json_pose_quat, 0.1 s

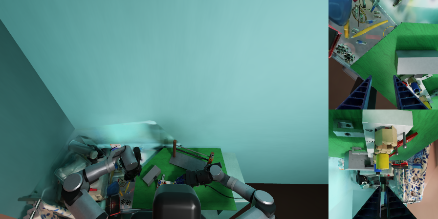R 333 -51 178, 0 85 -52, -100 -1 -1, 11. L 339 215 222, 2 3 -100, 78 -63 0, 39. Camera -65 0 1267, 71 3 -71, 2 -100 -2
{"right": {"position": [0.333, -0.051, 0.178], "rotation": [0.348, -0.621, 0.613, 0.344], "gripper": 0.011}, "left": {"position": [0.339, 0.215, 0.222], "rotation": [0.008, -0.902, -0.430, -0.017], "gripper": 0.039}}

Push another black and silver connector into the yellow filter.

{"right": {"position": [0.333, -0.050, 0.176], "rotation": [0.348, -0.622, 0.611, 0.345], "gripper": 0.000}, "left": {"position": [0.339, 0.216, 0.222], "rotation": [0.008, -0.902, -0.431, -0.016], "gripper": 0.040}}
